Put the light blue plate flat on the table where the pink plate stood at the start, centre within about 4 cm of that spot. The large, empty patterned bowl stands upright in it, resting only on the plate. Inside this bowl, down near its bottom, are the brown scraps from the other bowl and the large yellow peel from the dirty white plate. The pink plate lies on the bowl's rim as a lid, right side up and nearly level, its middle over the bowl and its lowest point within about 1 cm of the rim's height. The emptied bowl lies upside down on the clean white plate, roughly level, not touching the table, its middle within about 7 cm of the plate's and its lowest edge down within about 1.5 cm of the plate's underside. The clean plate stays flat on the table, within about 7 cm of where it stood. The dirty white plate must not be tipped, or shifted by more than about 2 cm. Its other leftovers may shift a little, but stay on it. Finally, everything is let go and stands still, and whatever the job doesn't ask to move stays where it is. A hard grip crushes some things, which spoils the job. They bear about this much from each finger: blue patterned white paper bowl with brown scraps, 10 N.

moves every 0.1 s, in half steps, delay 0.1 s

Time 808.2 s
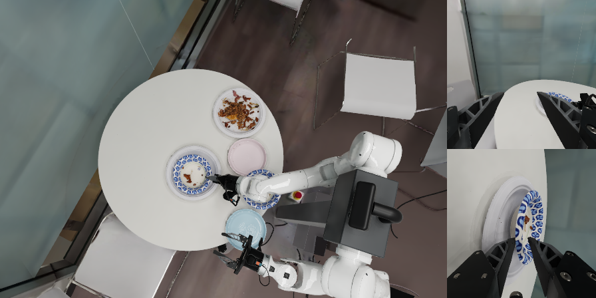C577 R478826292416548523453413513019e612791293 L493781225408504539539500592058e632772187

hold
hold
R516492497
R530484492
R527486490
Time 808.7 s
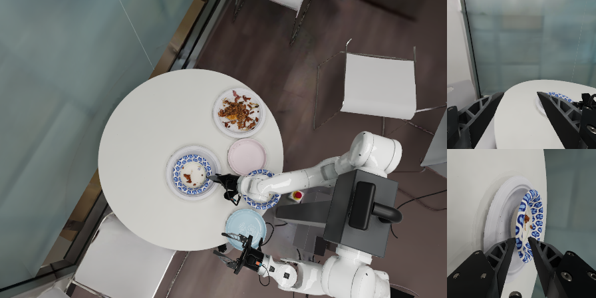C577 R481825292416549524453413513019e614791293 L493781225408504539539500592058e632772187

R521488491
R520488493
R517490491
R514492493
R514492493
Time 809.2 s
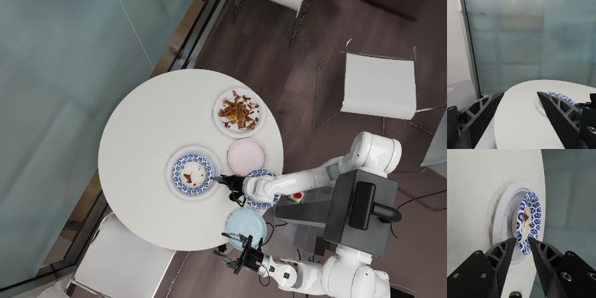C577 R486823290416549524453413513019e619791293 L493781225408504539539500592058e632772187

R514492493
R514494493
R510496495
R506498496
R502498496
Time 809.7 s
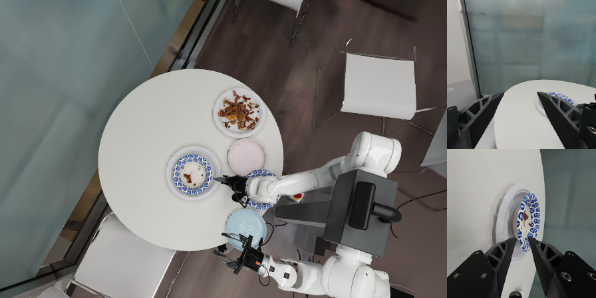C577 R488821290416548524453412513019e622791294 L493781225408504539539500592058e631772187

hold
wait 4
R510490525492498499500 L495506510497502492500
R517480549482496497500 L491512521497502482500
R519472573476498498500 L488506527497502480500
R519470571474498498500 L486506529495504480500
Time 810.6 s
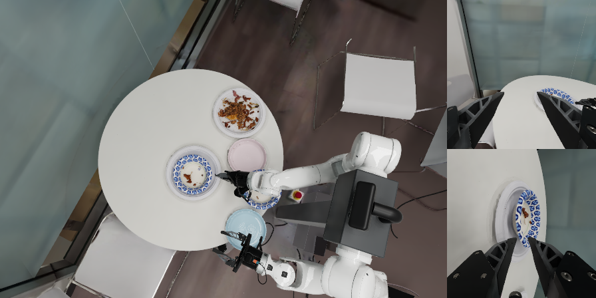C577 R491819296416553515451416522019e624791298 L491785228410516540540497592058e629774187

R517470571478498497500 L486506527495504480500
R519474571478500497500 L486504527495502480500
R519478575476504496500 L486506529495502478500
R519480573478504495500 L486504529497504480500
R517482573478506495500 L486504531497504480500
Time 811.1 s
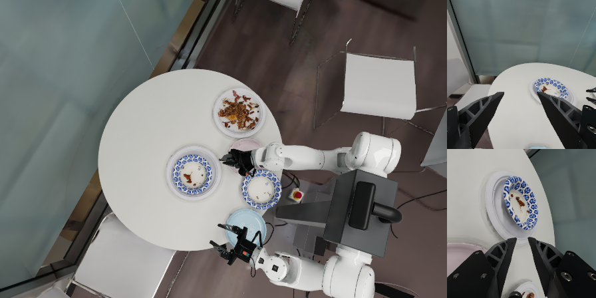C577 R496813312419558501447425540019e627790305 L488788234416536541541493591058e618780188

R519484575476510494500 L484508531495504478500
R516488565480510493500 L486504529497504482500
R514492567480512493505 L484508529497502478500
R517498571475516490505 L482516535494504472500
R514500559482514493500 L484504529497504482500
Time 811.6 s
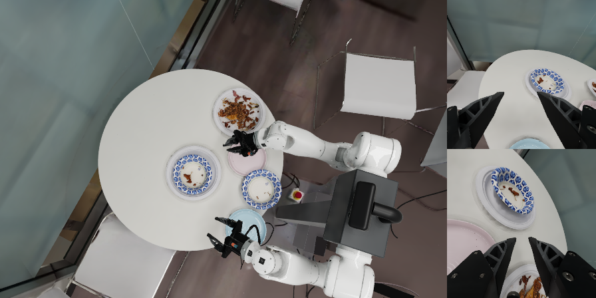C577 R501812328424564495446440560023e625790309 L485790242426552542541487590058e601785187

R514504555483516491500 L484528533488506473500e354468377
R518514561477522485500 L479540549484506465500e322458407
R514512565479524487506 L472544560482508465500e321460455
R514512557481520489506 L466548564480508467500e335464494
R513512545483516491500 L465540556482506475500e371472520
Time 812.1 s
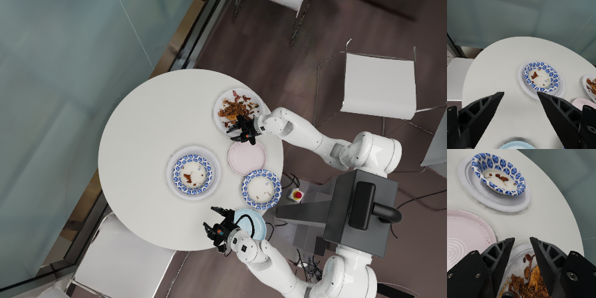C577 R505814341430571495452458577028e621790312 L480798253442571540542484589058e572781174

R511510545485518491500 L467530554487506487495
R511512545485518489500 L469532556489506491495
R511510545485518489500e490492535 L474532560491506491500e433482542
R513512547485518489507e495490540 L471530556490506493500e434474536
R513514545485518489507 L469532554488506495500
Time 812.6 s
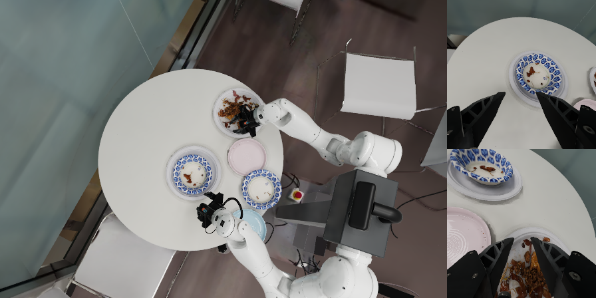C577 R508817352436577496462473588031e617788317 L473805267451580535545489588053e551776184

R511512541483518489500 L471532556490506497500
R511510543483518489500 L472532558492506499494e449472541
R511510545483518491500e495486540 L471532554490506499494e446464537
R511510541485516491500e501484542 L473528546490506501500
R510510529494510492500 L482518533494502500500
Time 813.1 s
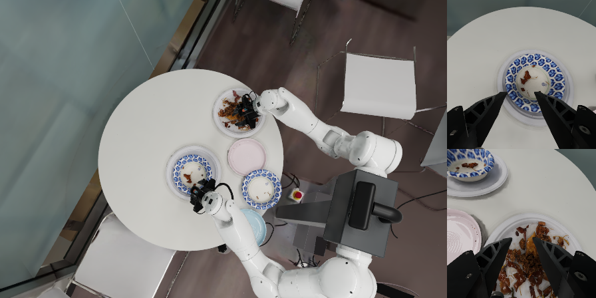C577 R511820362443582494474489596035e614786324 L465813281454583531550495587048e539769194

R505508518494508494506 L486516525496502500500
R505508518492508495506 L486514525496502500500e467466514
R503504520492508497500 L487514523496502500500e463460510
R503502518494506498500e503490522 L485510515494502502500
R503502514496506498500e505490522 L491512513
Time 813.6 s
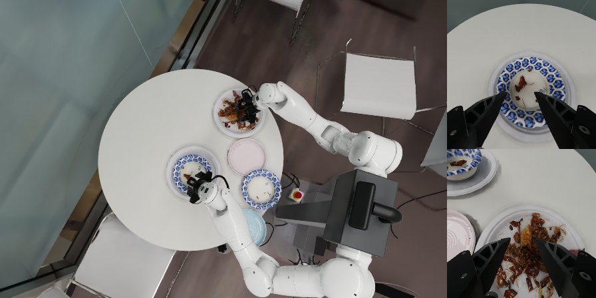C577 R512821366446583492479496598040e613784328 L463816287455584530551497586048e533764199

R505506514498504496500 L495508514496502500500
R503506508496504496500 L493506510e478472507
R503504510496504498500 L493506512e476468504
R503504510496504498500 L488506507
R503502508 L496508506498502500500
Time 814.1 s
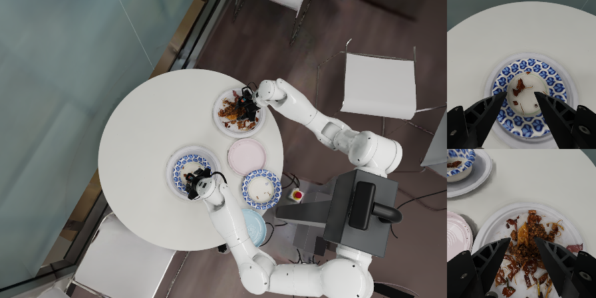C577 R514823368448585492483499599040e614783332 L461818290455585528552499586048e529760202

R500498506 L498502504
Re505494510 Le492490501
Re505494510 Le494490500
hold
R500504498
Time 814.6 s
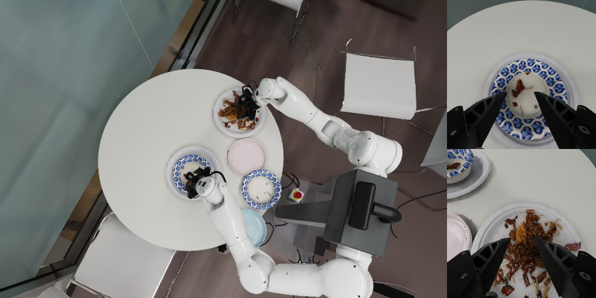C577 R514822369447585492484500599040e614782333 L461818291455585528553500585048e528758202

hold
hold
hold
hold
hold
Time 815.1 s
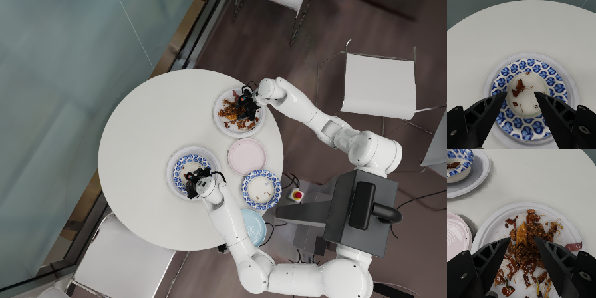C577 R513822369447585492484500599040e614782333 L461818291455585528553500585048e528758202

hold
Re515486523
Re531474546
R504504502e533464554
R504504500e532460556
R508506505e532450560
